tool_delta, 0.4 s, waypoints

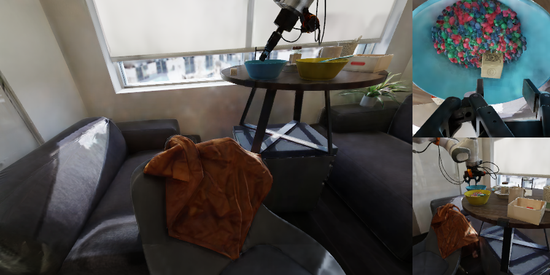R 228 61 753, -47 87 13, -27 0 -96, 48. Camera 144, -3 49 87, 100 5 0

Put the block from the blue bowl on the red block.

R515489543503498507501
